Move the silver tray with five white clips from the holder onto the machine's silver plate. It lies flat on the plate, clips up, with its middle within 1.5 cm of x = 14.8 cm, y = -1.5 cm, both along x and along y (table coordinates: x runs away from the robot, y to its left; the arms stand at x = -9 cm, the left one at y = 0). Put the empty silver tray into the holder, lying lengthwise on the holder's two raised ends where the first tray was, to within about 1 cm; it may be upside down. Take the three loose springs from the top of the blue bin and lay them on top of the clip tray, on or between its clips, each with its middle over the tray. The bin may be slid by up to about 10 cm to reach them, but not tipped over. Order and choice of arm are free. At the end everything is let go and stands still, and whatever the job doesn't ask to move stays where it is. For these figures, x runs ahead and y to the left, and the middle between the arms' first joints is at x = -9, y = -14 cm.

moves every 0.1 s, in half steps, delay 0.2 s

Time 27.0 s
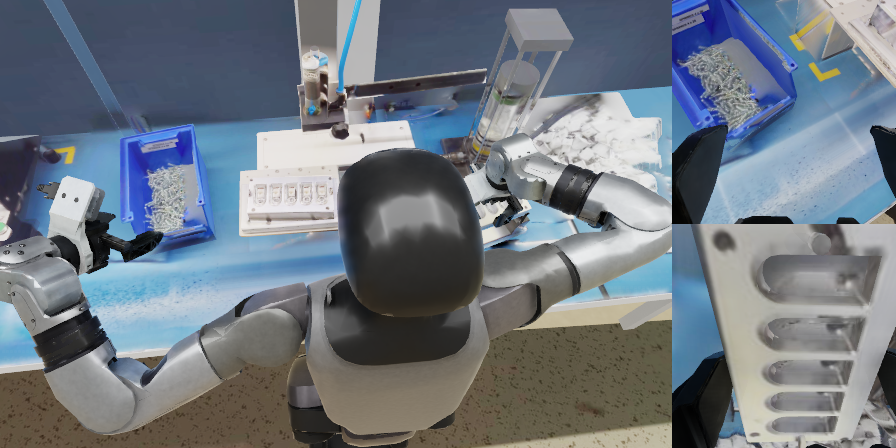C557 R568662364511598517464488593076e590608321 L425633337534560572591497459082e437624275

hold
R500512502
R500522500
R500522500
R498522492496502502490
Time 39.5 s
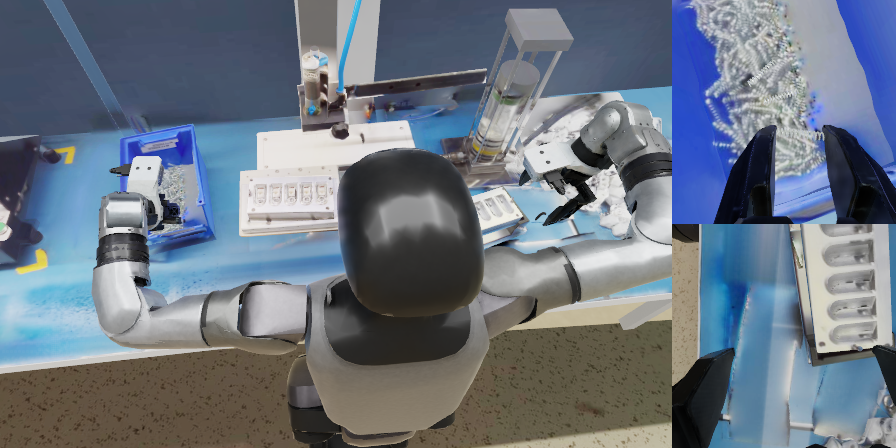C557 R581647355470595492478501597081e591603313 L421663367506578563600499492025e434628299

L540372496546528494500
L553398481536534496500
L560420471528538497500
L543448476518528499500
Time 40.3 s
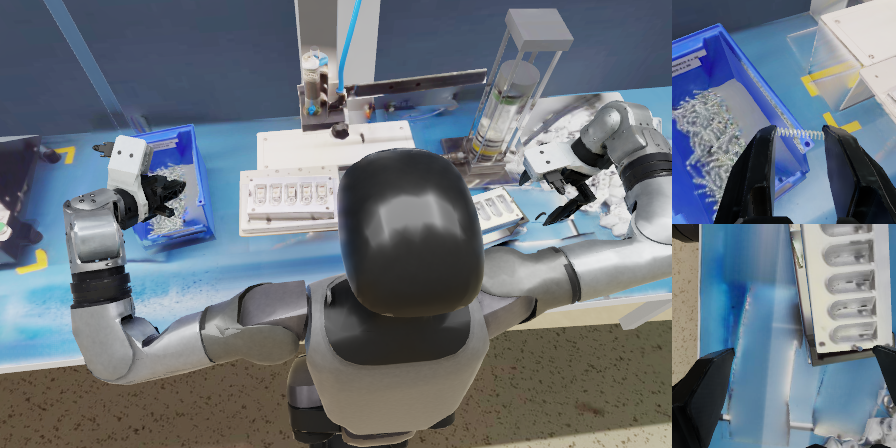C557 R581647355470595492478501597081e591603313 L436637360536554576591497459025e434628289

L562472471508532500500
L553478475506528500500
L561482479502528502500
L569488480500530504500
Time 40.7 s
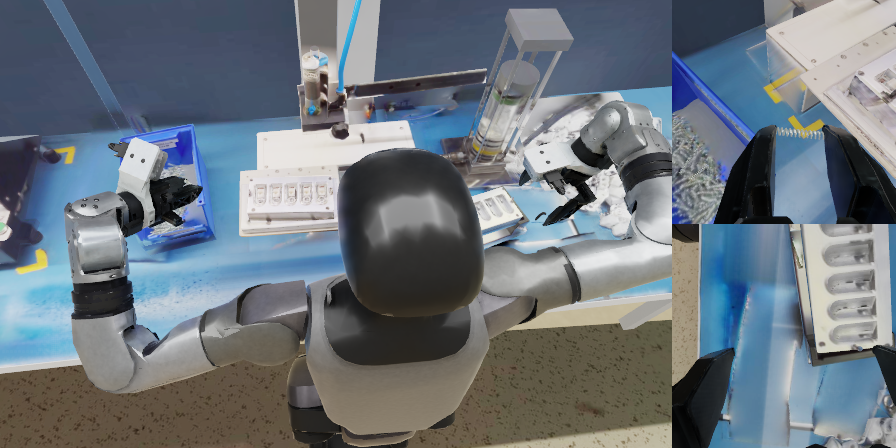C557 R581647355470595492478501597081e591603313 L445633356548551571583499444025e434628287

L567490481498530504500
L571492488498528506500
L579496492493528510500
L578502494491528510500
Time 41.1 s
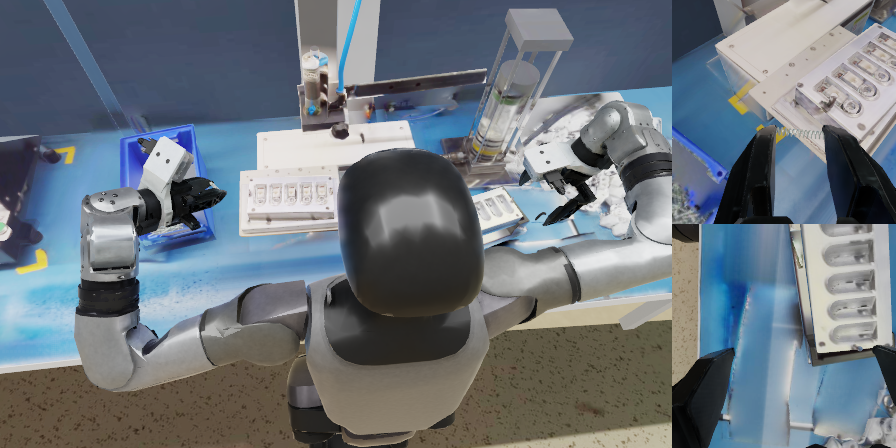C557 R581647355470595492478501597081e591603313 L456631353558553562573501432025e434626288

L578506494489526509500
L580508496488526507500
L578508496488526507500
L574508496488524505500
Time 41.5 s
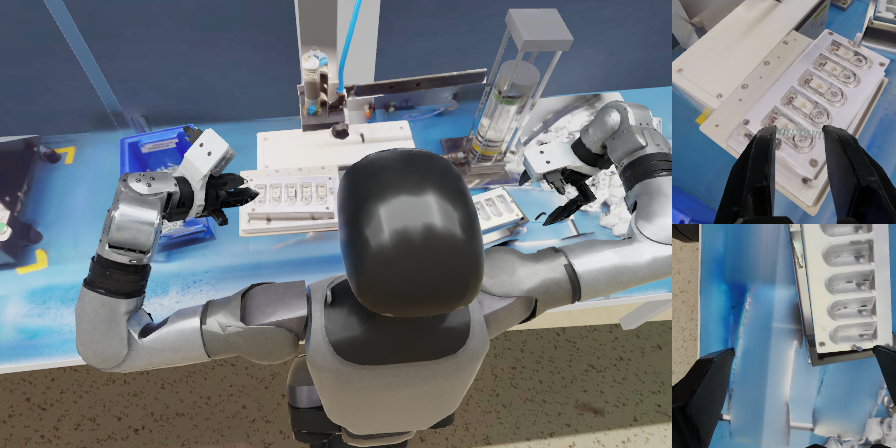C557 R581647355470595492478501597081e591603313 L471631353562561549560503420025e433620293

L564506497492520504500
L556502499494518502500
L546500500496514500500
L538496502498510500500
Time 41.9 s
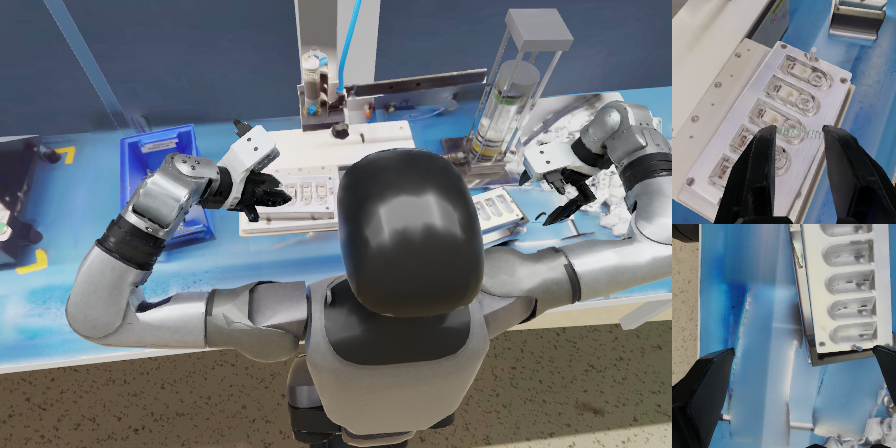C557 R581647355470595492478501597081e591603313 L483634352564568535547501412025e435610297

L526502503
L518506503
L514508503498502496500
L512506505
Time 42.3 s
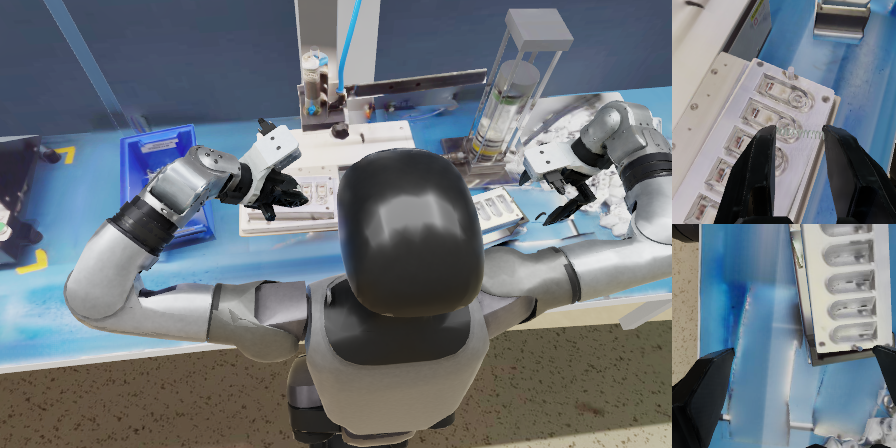C557 R581647355470595492478501597081e591603313 L487635352565569532544500410025e437605299

L510506505
L510504505
L510504503
L510504505
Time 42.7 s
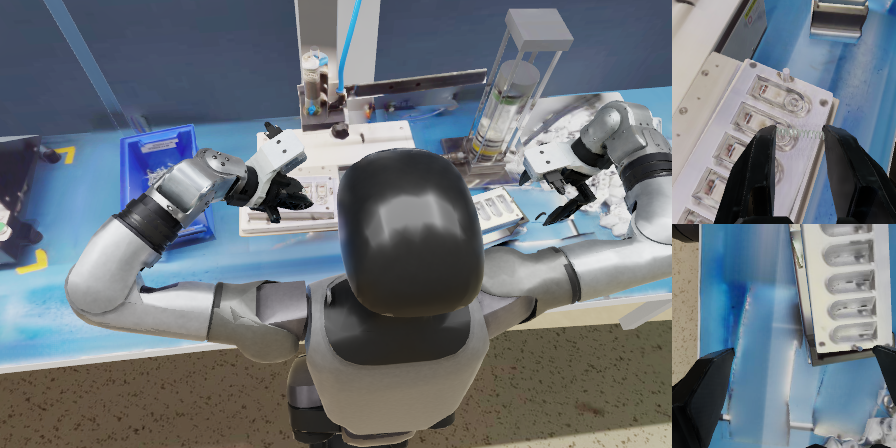C557 R581647355470595492478501597081e591603313 L489637352565569531543500410025e437604300

L506500504
L504498504
L502496504
L502494504
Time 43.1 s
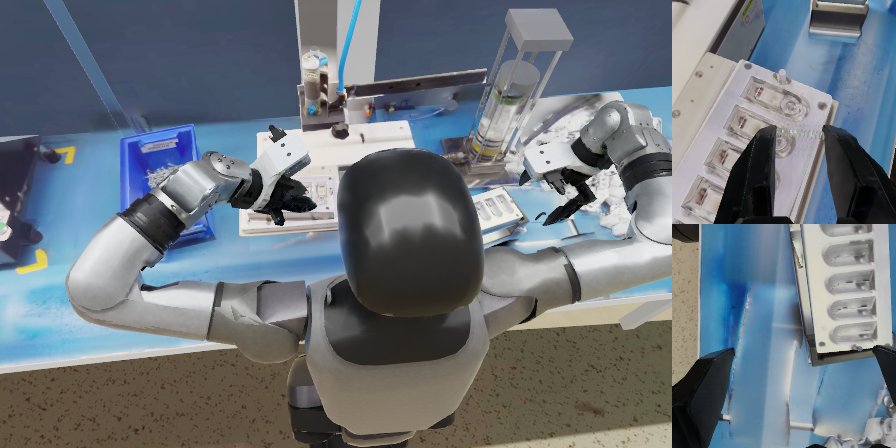C557 R581647355470595492478501597081e591603313 L490638352565570531543500410025e437604300

L502494504
L502496504
L500496504
L500496502
hold
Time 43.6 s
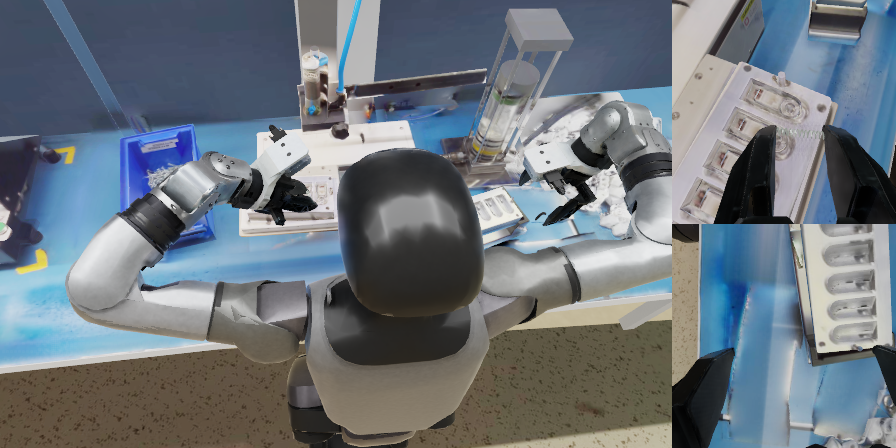C557 R581647355470595492478501597081e591603313 L490637352566569531543499410025e437604300

hold
L502502502
L506506502
L506510502
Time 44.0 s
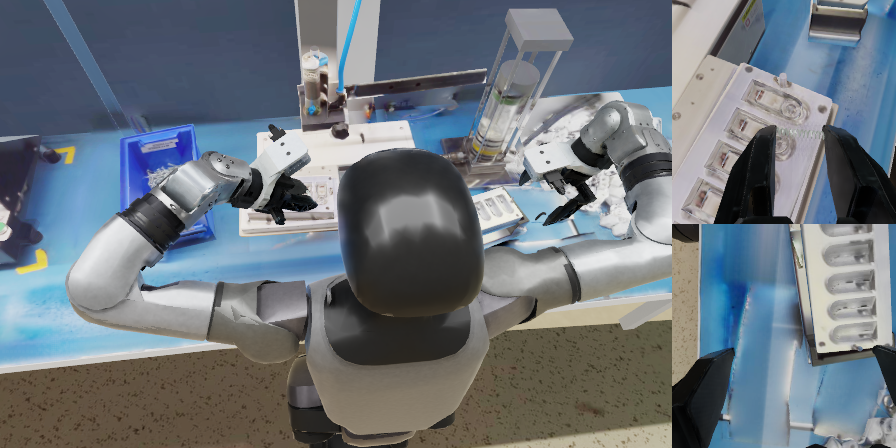C557 R581647355470595492478501597081e591603313 L490637352566569531544499410025e437604300

L508514498
L508514498
L508514498
L506510498500502502515
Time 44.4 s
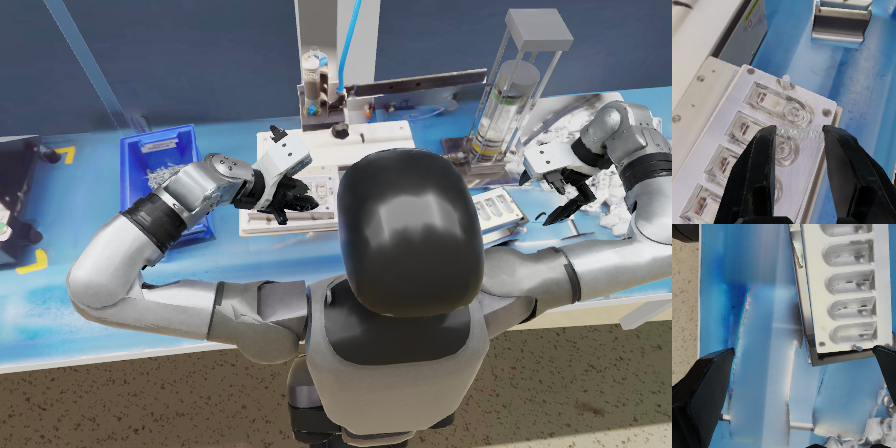C557 R581647355470595492478501597081e591603313 L491639353566568532544500410025e438603300

L504506498500502500515
L502504498498502500509
L500504498
L500502498
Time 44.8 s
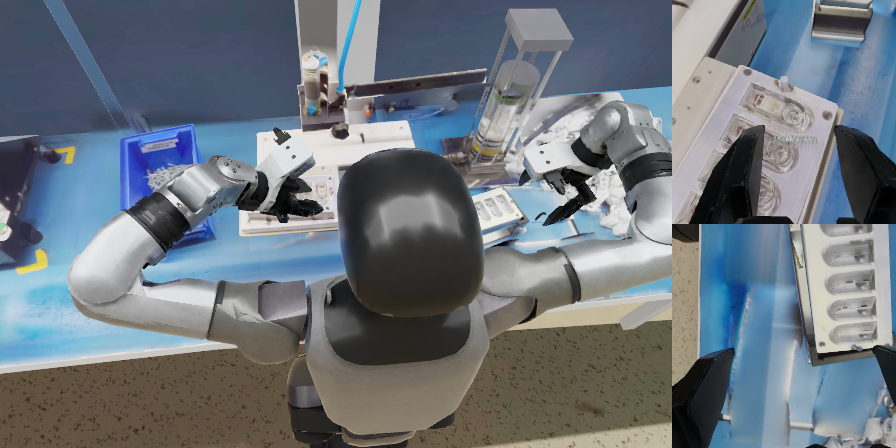C557 R581647355470595492478501597081e591603313 L492640353566568532543500410040e438603301

hold
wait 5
L494478500
L488454499
L460454500506488496500
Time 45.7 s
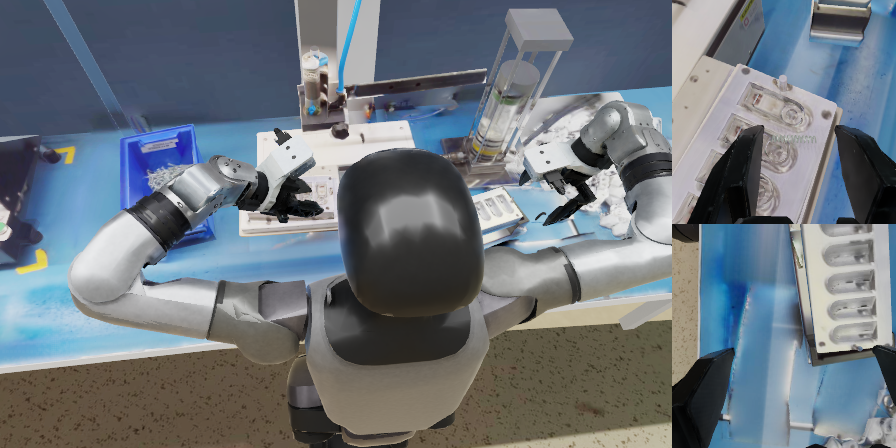C557 R581647355470595492478501597081e591603313 L491638353566569531543499410040e437605300

L434470501509480490500
L418488500509476490500
L414496500506474496500
L412496503508472496500
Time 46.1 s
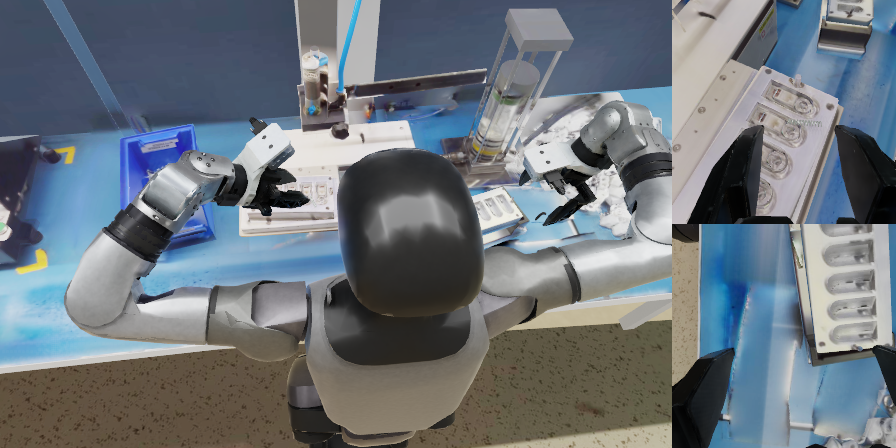C557 R581647355470595492478501597081e591603313 L483633352568563539550499414040e435612297

L410494503510472495500
L436496503508480496500
L436494505510478497500
L430494504510476495500
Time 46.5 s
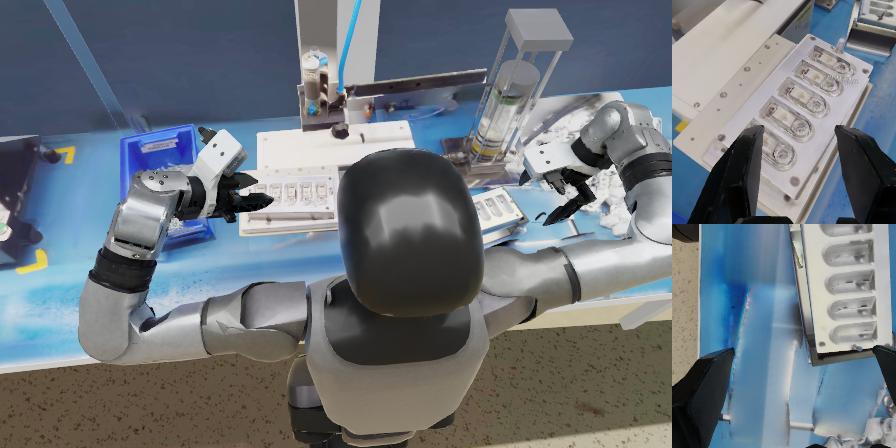C557 R581647355470595492478501597081e591603313 L469632353564557551563499422040e433624293

L416496506510472493500
L442494505508482498500
L441498511506478500500
L435502517504472498500
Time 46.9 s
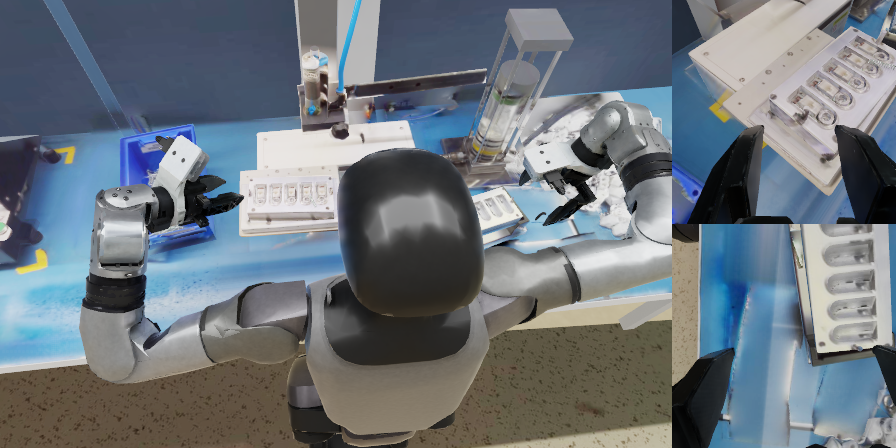C557 R581647355470595492478501597081e591603313 L457632353559552562573499432040e434629289

L433504517504472498500
L433510527502468500500
L428516534500462502500
L446516529498470502500
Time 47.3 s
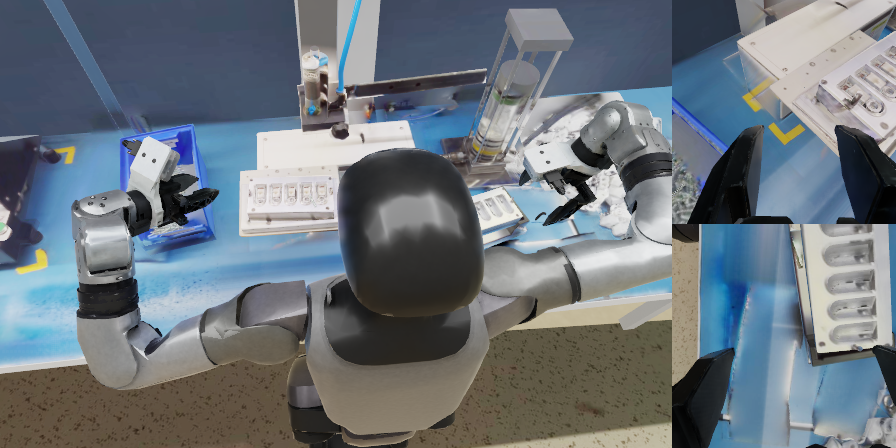C557 R581647355470595492478501597081e591603313 L446632356549549572583499444040e434630288

L448520531494468504500
L444522539492464504500
L456518532494472504500
L456524532492472504500
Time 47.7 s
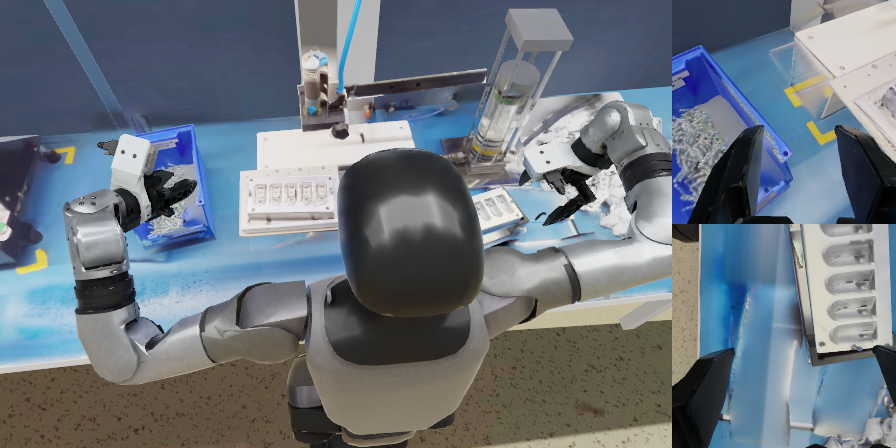C557 R581647355470595492478501597081e591603313 L435635363532551580593498464040e434630291

L450526539492466504500
L460518532492472504500
L460532528486472503500e499484520
L454544530484468505500e499486526
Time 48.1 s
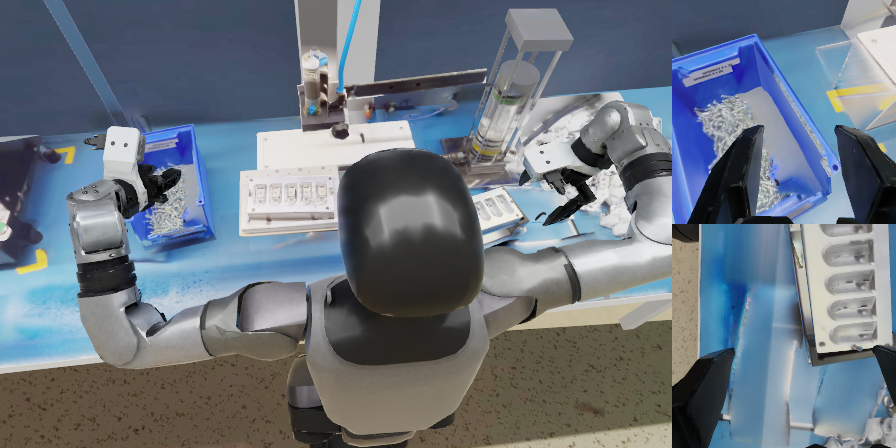C557 R581647355470595492478501597081e591603313 L427639369517554583598498482040e434629296

L467532524488476503500
L477548517484480501500
L481564513476480503500
L485558511478482503500
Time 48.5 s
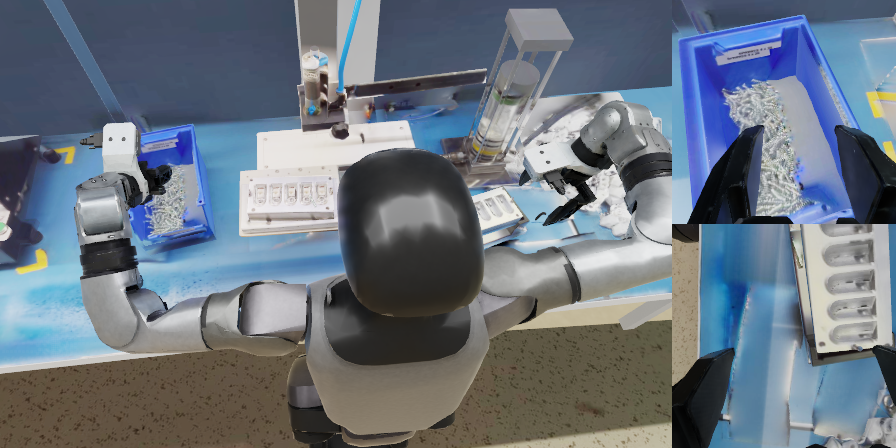C557 R581647355470595492478501597081e591603313 L420647373502563578600498500040e434628301

L492564504474486501500
L496564498476490501500
L498558500478492501500
L496548498480492503500
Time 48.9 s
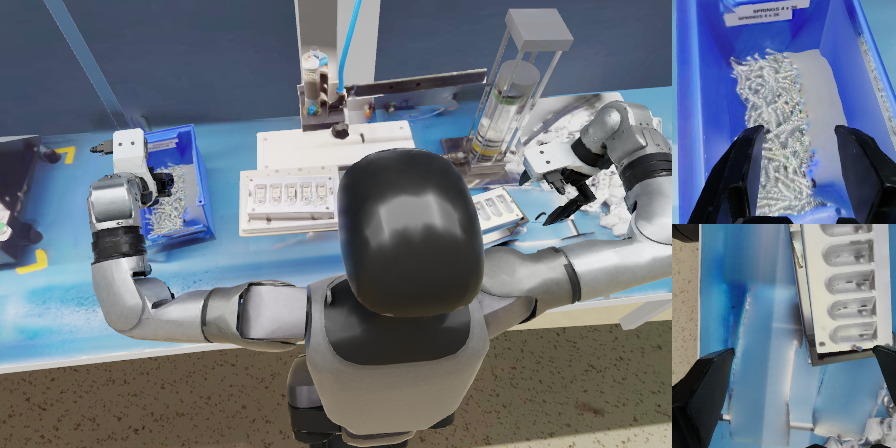C557 R581647355470595492478501597081e591603313 L419657375496572569600497508040e434629305

L496528500488494503500
L496524500490496503500
L498518502492498504500
L498516502492498504500
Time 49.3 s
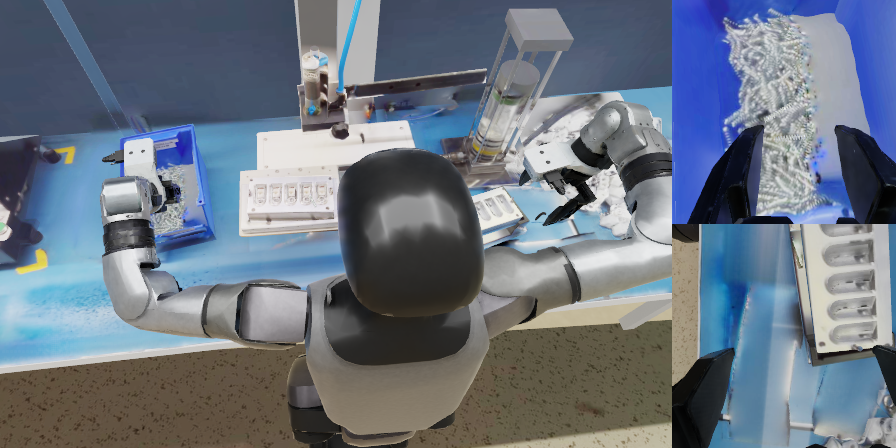C557 R581647355470595492478501597081e591603313 L418664374494578562599498512040e435631308

L498514502494498504500
L500510502496498504500
L500506504496500504500
L500504504496500502500
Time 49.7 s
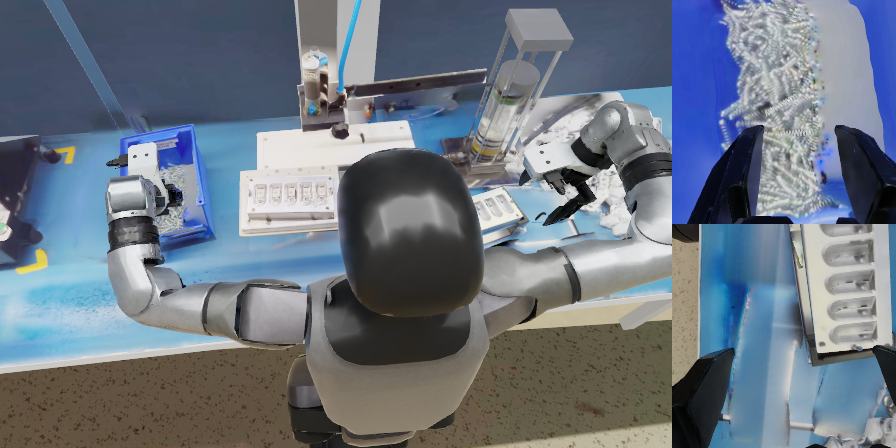C557 R581647355470595492478501597081e591603313 L418668374493582557599499514040e436632310

L500506504
L500506504
L502498506
L502496506
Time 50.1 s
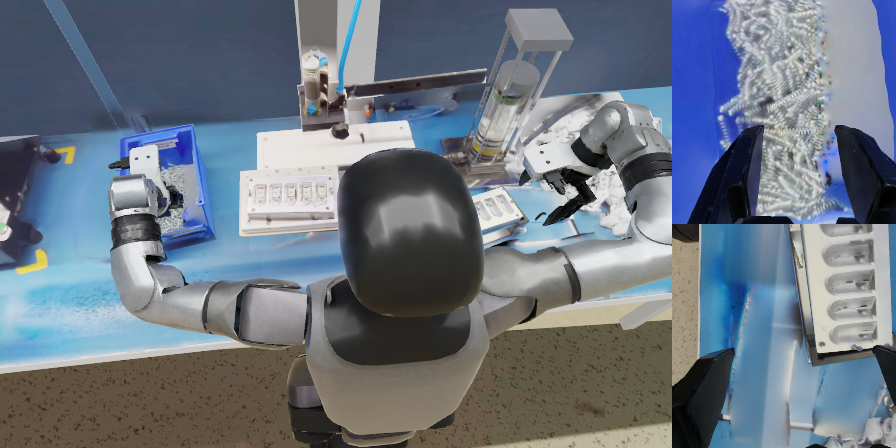C557 R581647355470595492478501597081e591603313 L418670373492583555599499515040e436632311

L502494506
L502494506
L502492506
L502492504
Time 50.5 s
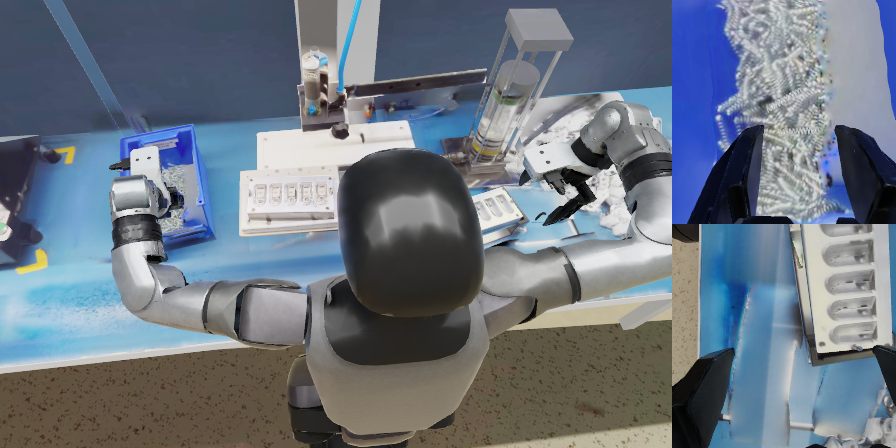C557 R581647355470595492478501597081e591603313 L418670373492583555599499515040e436632311

L502494504
L500496502
hold
hold
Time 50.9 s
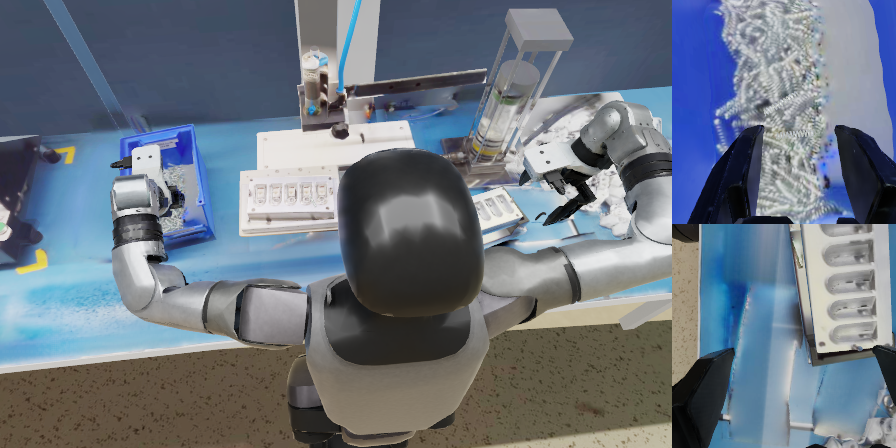C557 R581647355470595492478501597081e591603313 L418670374492583556599500514040e436632311

L500508500500496502500
L500516498
L502520496498496500500
L502516496
L502514500
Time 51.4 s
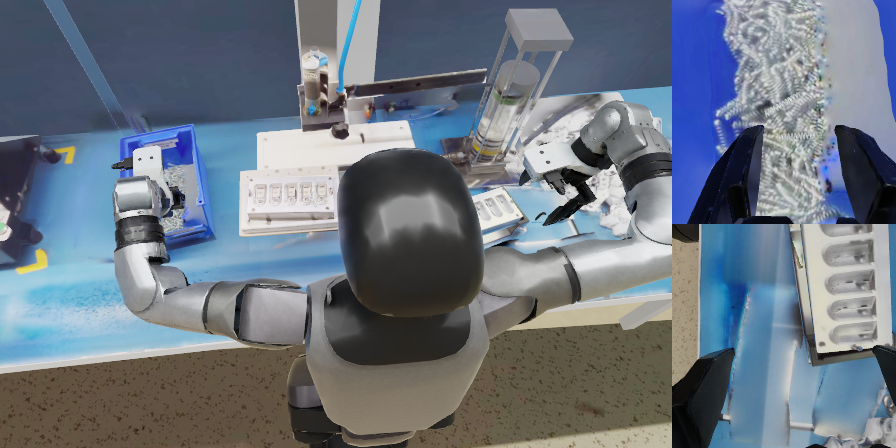C557 R581647355470595492478501597081e591603313 L418671374490583556599501516040e437633311

L502516498
L500518498
L500518496
L500518498
